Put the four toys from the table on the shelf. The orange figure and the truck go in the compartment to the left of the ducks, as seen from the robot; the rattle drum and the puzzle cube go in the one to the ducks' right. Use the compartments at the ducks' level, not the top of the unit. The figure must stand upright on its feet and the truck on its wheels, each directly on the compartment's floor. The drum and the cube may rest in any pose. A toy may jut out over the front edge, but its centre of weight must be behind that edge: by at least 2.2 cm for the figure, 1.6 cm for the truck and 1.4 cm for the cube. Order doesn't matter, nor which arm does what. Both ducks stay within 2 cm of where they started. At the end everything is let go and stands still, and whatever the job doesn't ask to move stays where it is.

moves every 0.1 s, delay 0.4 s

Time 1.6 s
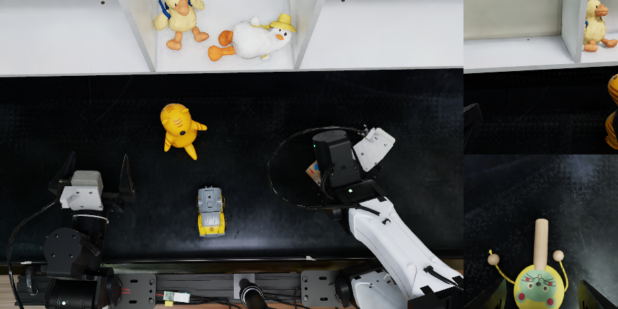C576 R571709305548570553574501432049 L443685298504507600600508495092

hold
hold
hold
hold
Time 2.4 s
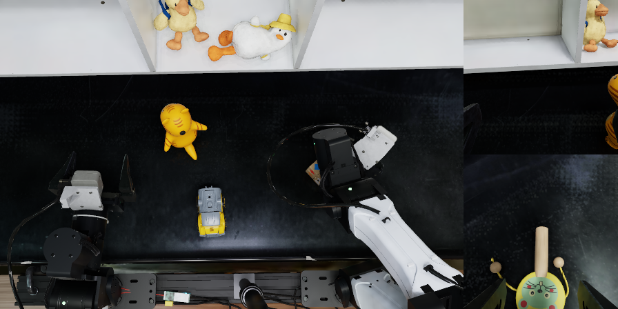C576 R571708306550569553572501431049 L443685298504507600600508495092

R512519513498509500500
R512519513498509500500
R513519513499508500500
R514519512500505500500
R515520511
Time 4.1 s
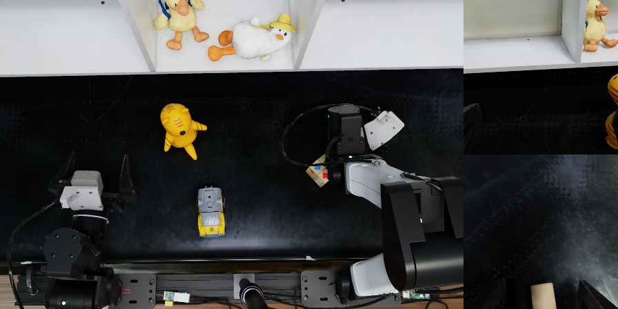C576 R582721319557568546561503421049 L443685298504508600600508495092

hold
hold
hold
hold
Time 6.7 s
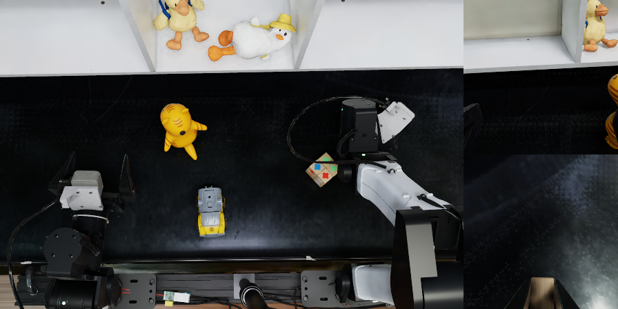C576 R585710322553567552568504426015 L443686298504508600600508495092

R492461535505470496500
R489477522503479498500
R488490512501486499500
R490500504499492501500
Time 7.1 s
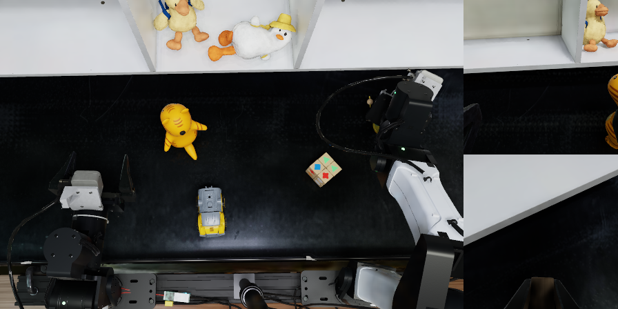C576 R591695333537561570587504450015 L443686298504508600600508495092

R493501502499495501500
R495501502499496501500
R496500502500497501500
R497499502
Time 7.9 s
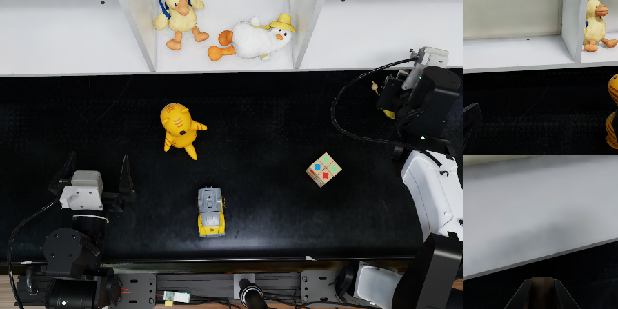C576 R588688340523557579595503470015 L443686298504508600600508495092

hold
R503500512
R505500524
R509501541
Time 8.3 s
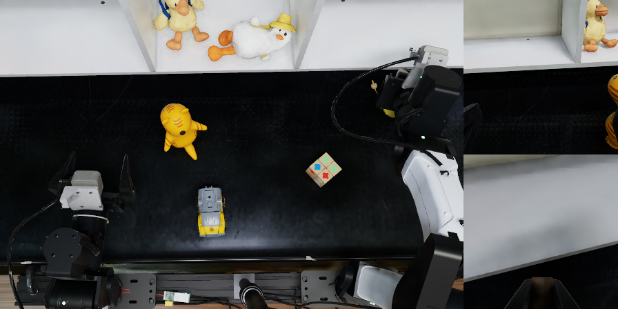C576 R588687340522557579596503471015 L443686298504508600600508495092

R511501550
R512500556
R512500557
R511509550
R509518542
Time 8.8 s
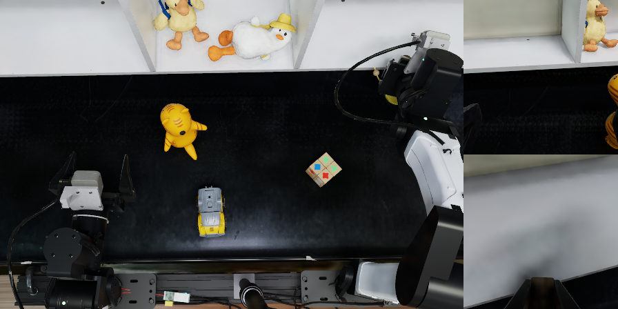C576 R590687350522557579596503471015 L443686298504508600600508495092

R505524524
R502522512
R500511504
R499504502
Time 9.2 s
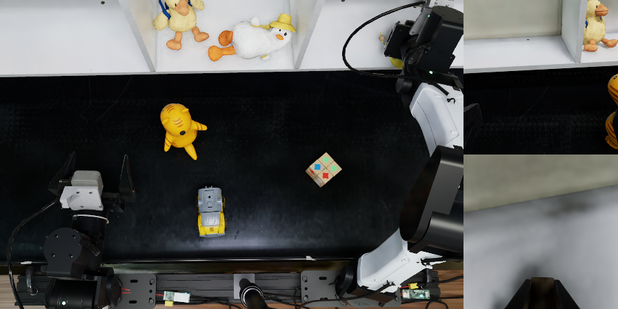C576 R594687367522557579596503471015 L443686298504508600600508495092

R499503501
R499503500
R499504500
R499503500
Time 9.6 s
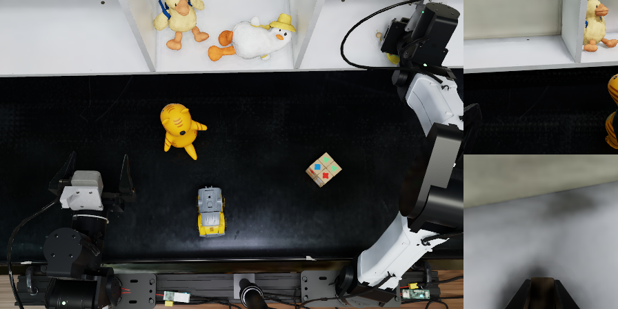C576 R596694373522557579596503471015 L443686298504508600600508495092

R499505499
R498505499
R498505499
R498505498
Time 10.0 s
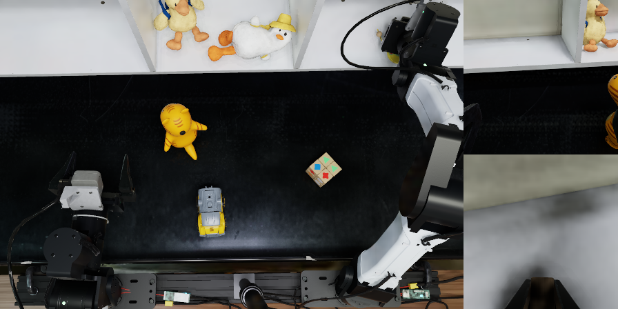C576 R596694374522557579596503471015 L443686298504508600600508495092

R498504498
R499503498
R499504498
R500503498
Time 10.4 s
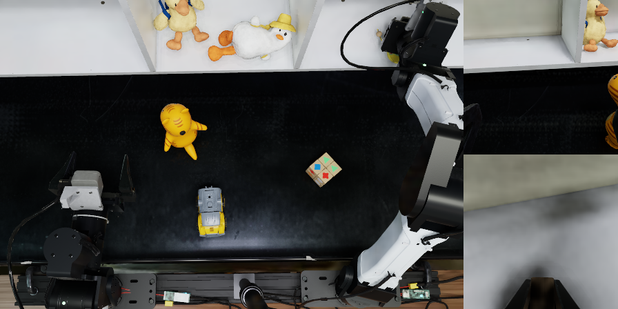C576 R596694374522556579596503471015 L443686298504508600600508495092

R500502498
hold
hold
hold
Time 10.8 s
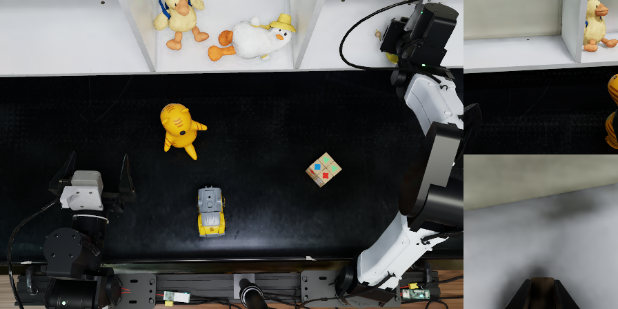C576 R596695374522557579596503471015 L443686298504508600600508495092

R500500500500499500526
R500499500500499500526
R500499500500499500515
hold
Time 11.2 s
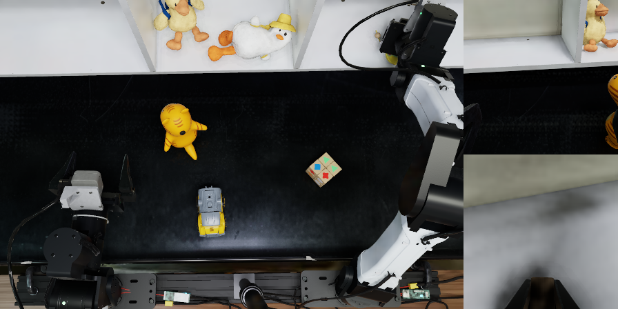C576 R596695373523557579595503470015 L443686298504508600600508495092

hold
hold
R500492500
R501483500
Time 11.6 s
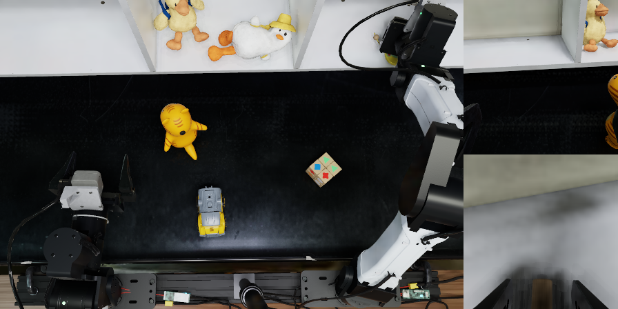C576 R596695373523557579595503470040 L443686298504508600600508495092

R497477486
R494466475504500499500
R488460451505497499500
R483460434504493499500
R480467425503485499540
R479474424502478499540
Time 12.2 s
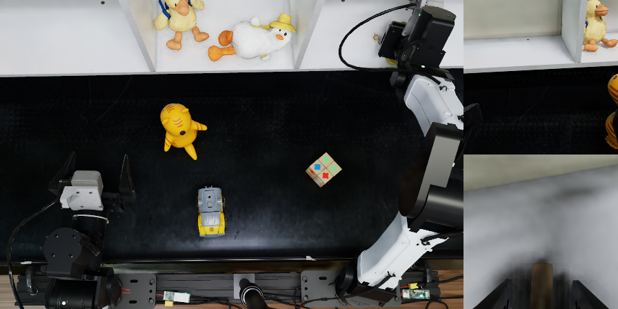C576 R595697370522561576595503470040 L443686298504508600600508495092

R477483426501471498527
R470488429501466498509
R462494432502461498500
R457498435503459498500
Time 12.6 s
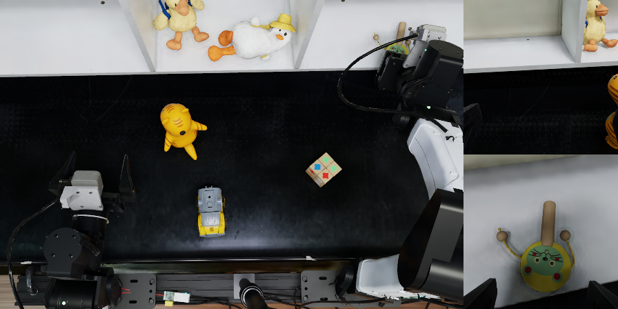C576 R589689347516561577597503478071 L443686298504508600600508495092

R453506439504458498500
R451512442505458498500
R451520445507460498500
R454525447508463497500
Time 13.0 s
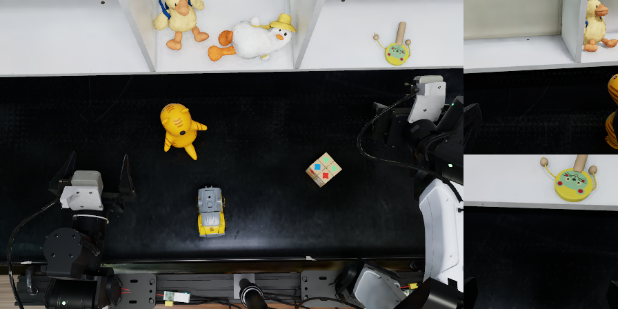C576 R582690321493567574600505505088 L443686298504508600600508495092

R463523459509470497500
R472520470510477497500
R484508486510486498500
R491500494508492499500
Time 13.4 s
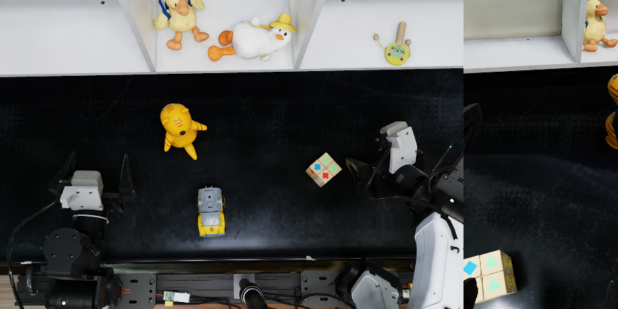C576 R568699299465570562591510540088 L443686298504508600600508495092

R496493500507496499500
R498493501505497500500
R498494501504498501500
R498495501503499502500
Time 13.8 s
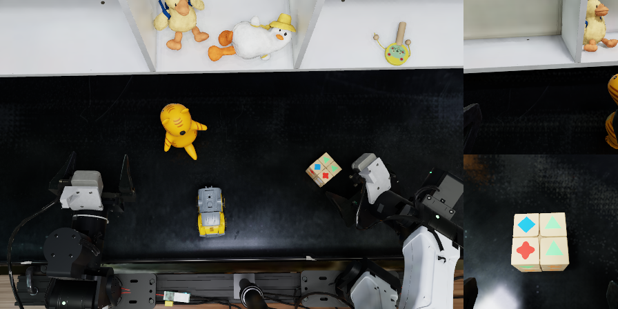C576 R560707289453569556581507559088 L443686298504508600600508495092

R498496501
R499497500
R499498500
hold
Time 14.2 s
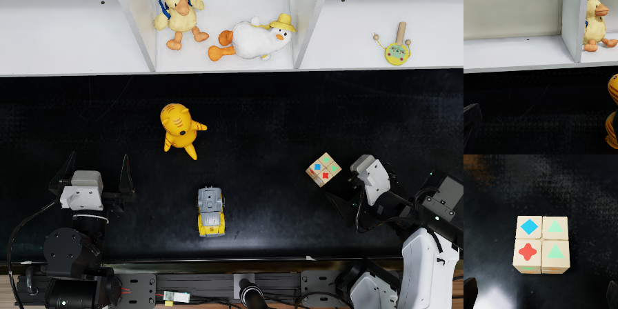C576 R559706289453567557579504561088 L443686298504508600600508495092

hold
hold
hold
R497505503
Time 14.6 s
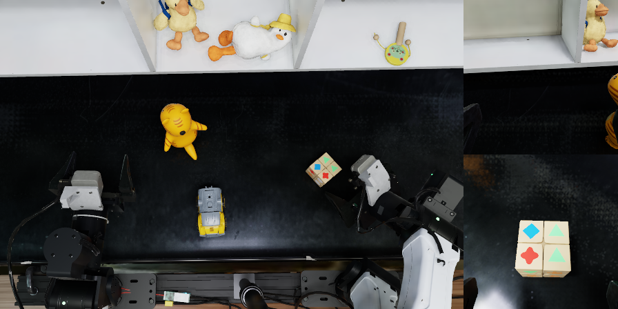C576 R559706289451566558579504562088 L443686298504508600600508495092

R495510506
R492514508
R490518507496502501500
R490520506494503501500
R491521505493504502500
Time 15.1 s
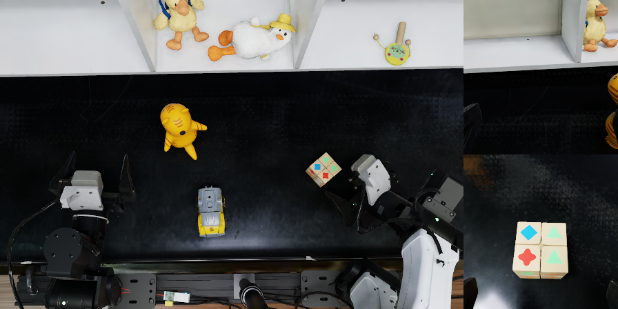C576 R559706290452565559579502562088 L443686298504508600600508495092

R493522505493504502500
R493522506494504501500
R493522506494503501500
R493522505494503501500
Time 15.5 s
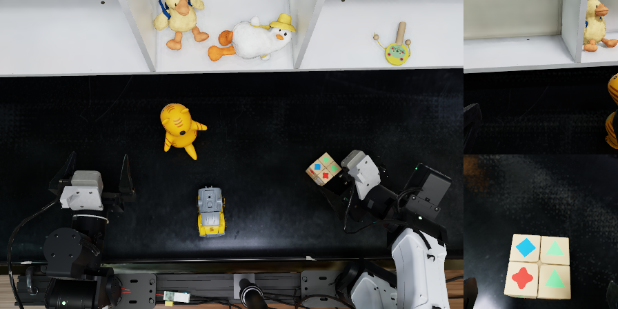C576 R556708293451563560577499564088 L443686298504508600600508495092

R494521504494504500500
R494520503494504500500
R497515501494503500500
R500511499495503500500
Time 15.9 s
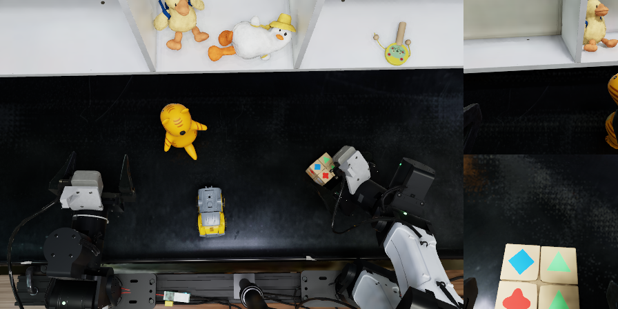C576 R553713297451563560577500563088 L443686298504508600600508495092

R501507499497503499500
R501505500498502499500
R501505499497502499500
R501505500
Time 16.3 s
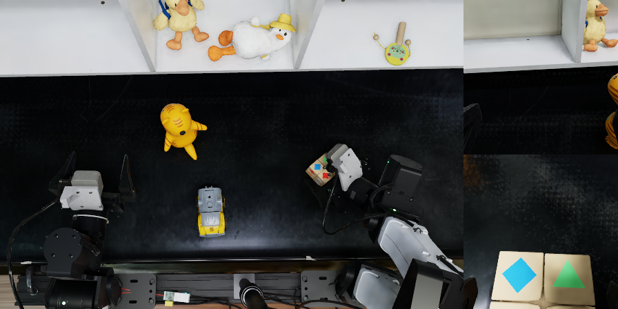C576 R551718298451564559578502563088 L443686298504508600600508495092

R501504500
R501503500
hold
hold
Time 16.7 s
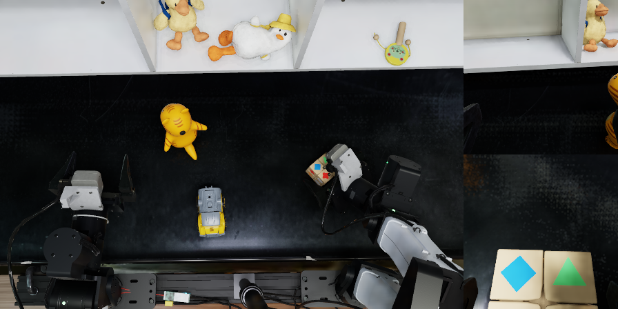C576 R551719298452565559579504561088 L443686298504508600600508495092

hold
hold
R500500500500499500492
R499500500500499500492
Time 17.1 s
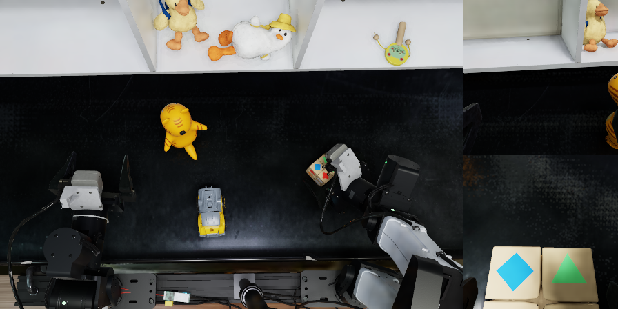C576 R551720298453566558580504560088 L443686298504508600600508495092

R500499500501499500484
R500498501501499500484
R500499501501499500484
R500499500501500500484
R500499501501500500484
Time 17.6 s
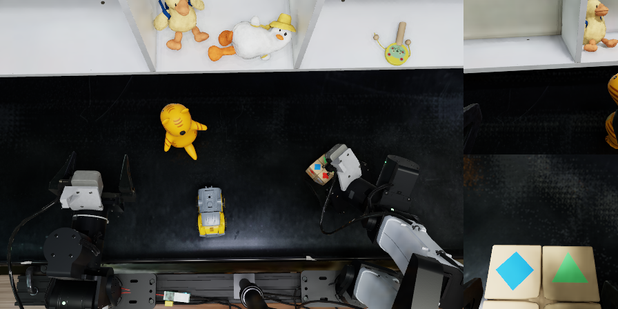C576 R551720298453566558580504560078 L443686298504508600600508495092

R500499501501500500484
R500499500500500500484
R500499500500500500492
R500499500500500500492
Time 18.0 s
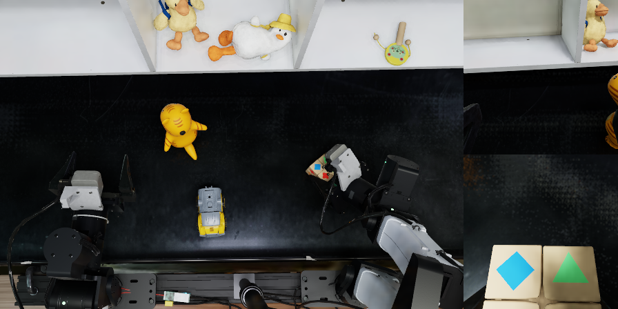C576 R551720298453566558580504560053 L443686298504508600600508495092

R500485503500501500492
R501472506
R509453529503510499490
R516439553506519498490
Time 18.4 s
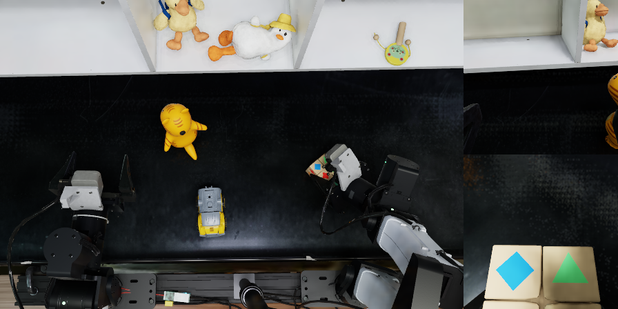C576 R551720298453566558580504560050 L443686298504508600600508495092

R522441567504529499490
R525450569500536500490
R529458571498539501490
R533461573498540501490
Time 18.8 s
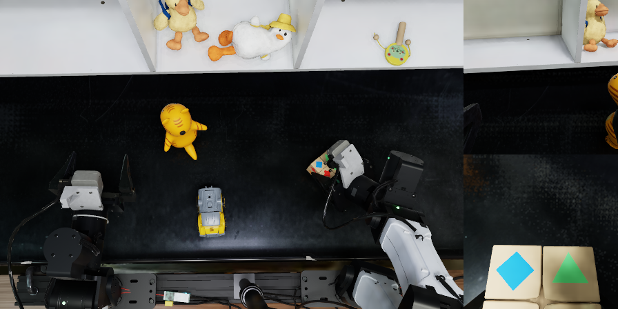C576 R551712300454567558581505558050 L443686298504508600600508495092

R531466563499534500490
R527471551500528500490
R520482530500519500490
R513489517500512500490
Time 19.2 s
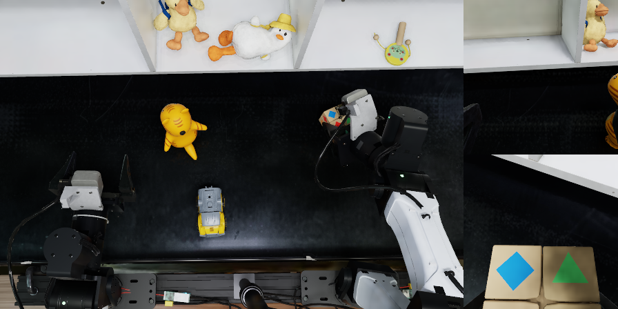C576 R556697322473566570594503534050 L443686298504508600600508495092

R508493508500507500490
R505493507501505499490
R505492507502504499490
R504492507502504499490
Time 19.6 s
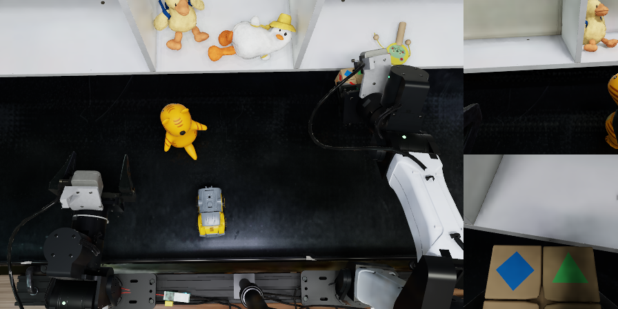C576 R562690336488567574599503513050 L443686298504508600600508495092

R503493506501503499490
R502495505
R501498502
hold
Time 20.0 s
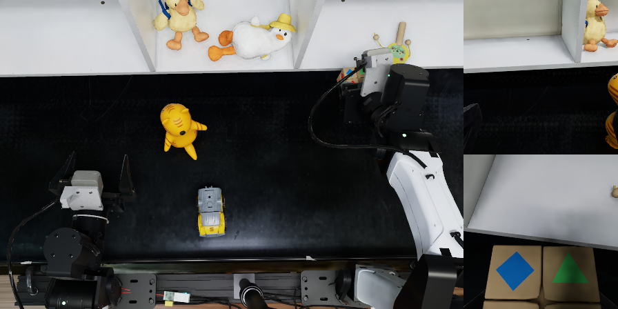C576 R563690337491567573600504509050 L443686298504508600600508495092

hold
hold
R499501509
R498501519
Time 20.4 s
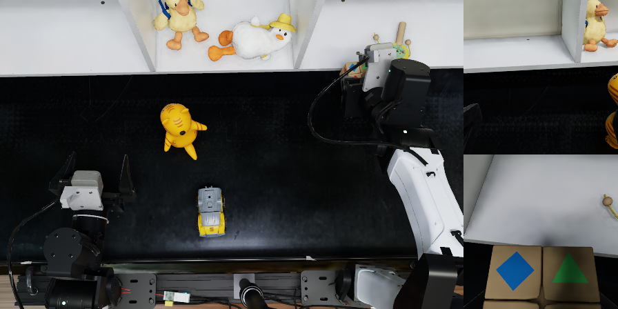C576 R564688338493566574600503507050 L443686298504508600600508495092

R498501535
R498499546
R498499553
R498499554
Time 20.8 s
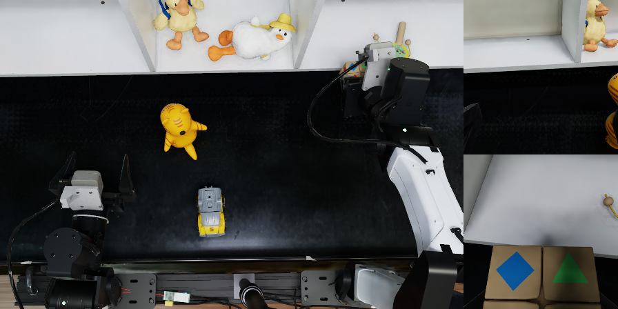C576 R564688339493567574600503507050 L443686298504508600600508495092

R499510543
R500520531
R500524515
R500520507
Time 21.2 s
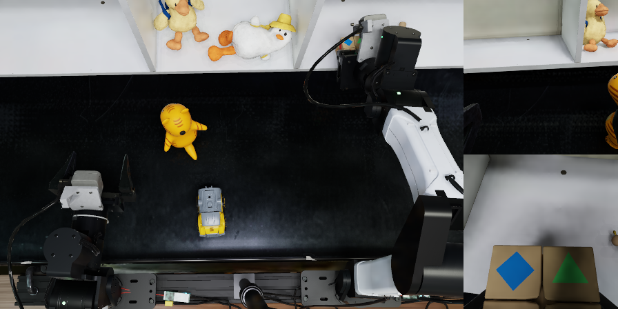C576 R563689355493568573600503507050 L443686298504508600600508495092

R500509502
R500505500
R500506498
R500506498
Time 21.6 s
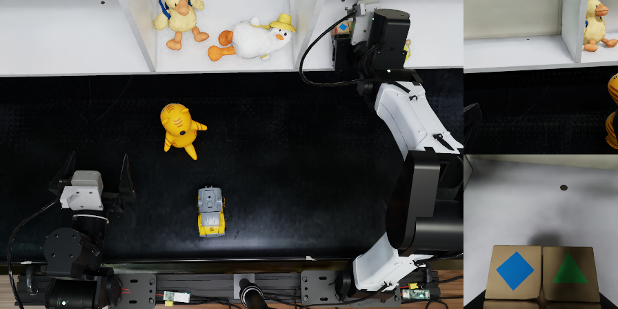C576 R562696365493568573600503507050 L443686298504508600600508495092

R500506498
R500506498
R500506497
R500507496
R500506496
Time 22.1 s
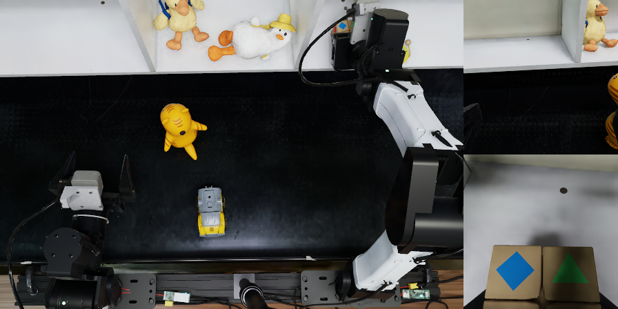C576 R562696366493566574600503507050 L443686298504508600600508495092

R500505497
R500502499
hold
hold
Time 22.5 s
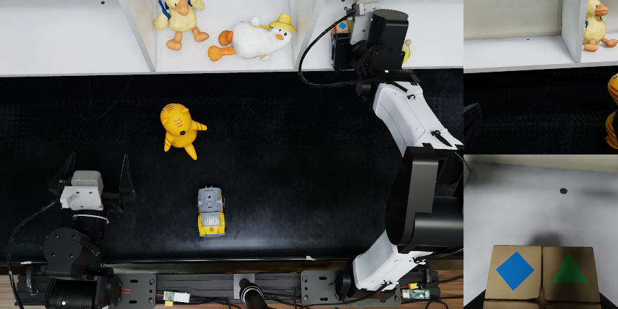C576 R562696366493566575600503507050 L443686298504508600600508495092

hold
R500500500500500500528
R500500500500500500528
R500500500500500500516
hold
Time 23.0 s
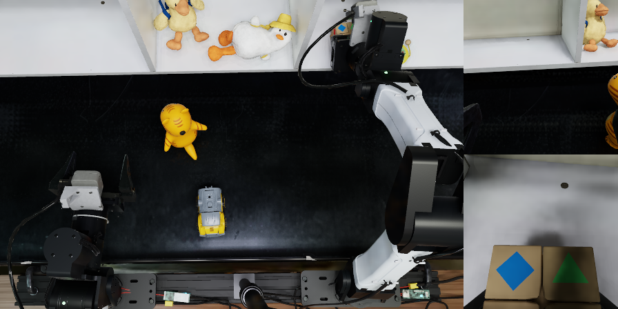C576 R562697365493567574600503507049 L443686298504508600600508495092

hold
hold
R502497489 L510500494493499500500
R503493479 L521499488487498499500
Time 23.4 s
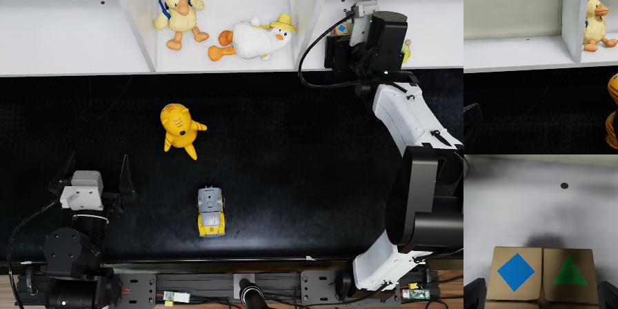C576 R562697365493567574600503507076 L443686298504508600600508495092

R505483460 L527491482478494498500
R508468448 L520482481473485498500
R510462444504500500500 L514482483470478497500
R512459446505499500500 L514482487471475494500
R509468456504498500500 L521483489473475490500
R506475466504498500500 L532488488471477487500
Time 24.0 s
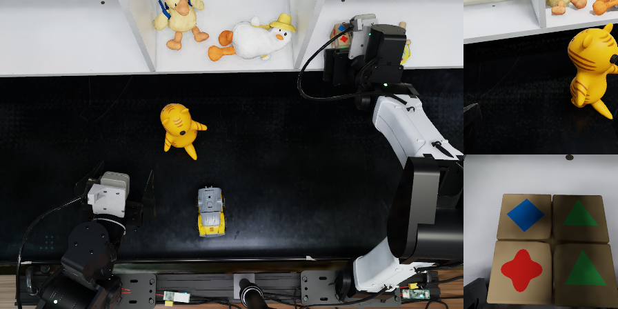C576 R562699356493570571600503507076 L457692292514535593598509481092

R502484481503498500500 L546498481473481486500
R501490489502498500500 L558507474475485486500
R501492495 L565518468484489487500
R501493496 L568523466492490489500
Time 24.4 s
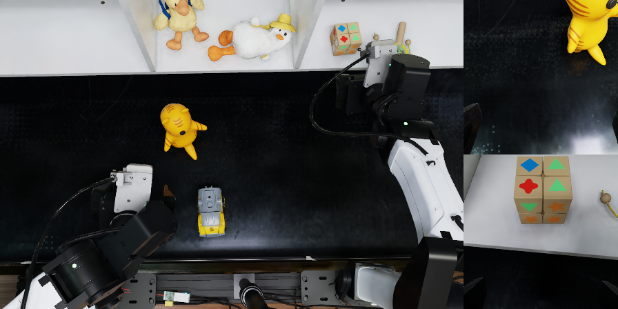C576 R565689339494568573600503505076 L462692284495572570599515492092

R501492496 L555522471498491491500
R501492496 L544516480500491492500
R501492497 L525505491502491493500
R500495499 L516498498502493494500
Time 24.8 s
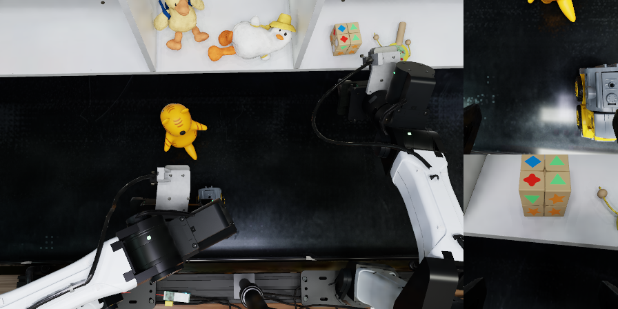C576 R565688336494568573600503506076 L479697275492587548599510498092

L509494501502495495500
L508493502502498496500
L507494502502499497500
L507494502502499498500
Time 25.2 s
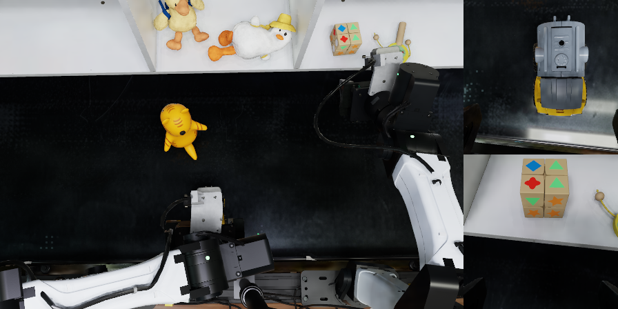C576 R566687336493567574600503507076 L491704268492588546600508502092

L506495502
L503497502
L500499502
hold
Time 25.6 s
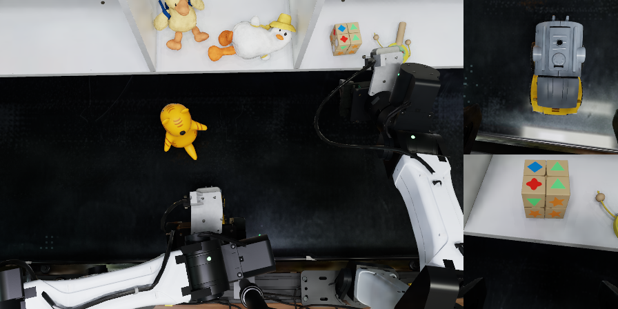C576 R566686335493567574600503507076 L492704268493588546600505506092

hold
hold
hold
hold
